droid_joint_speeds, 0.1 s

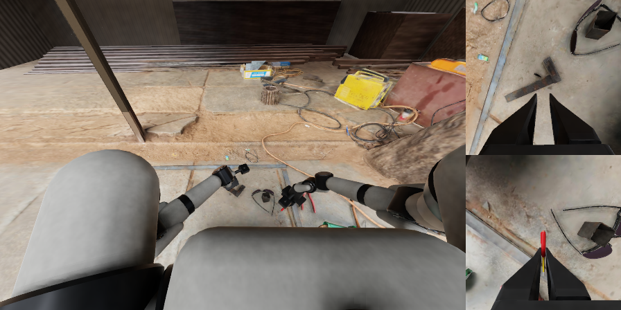R joints -25 39 -50 -65 -40 -29 -53, 405 -212 57, -17 23 -96, 78 63 1, 7. L joints -8 24 -41 -100 -24 54 -34, 502 67 118, 34 -20 -92, -86 -46 -22, 22. Torso joints 53. Base. Camera 63 58 776, 70 1 -72, 1 -100 0

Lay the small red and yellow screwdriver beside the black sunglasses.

[0.00, 0.00, 0.00, 0.00, 0.00, 0.00, 0.00, 1.00, 0.00, 0.00, 0.00, 0.00, 0.00, 0.00, 0.00, 0.75, 0.000, 0.000, 0.000, 0.00]
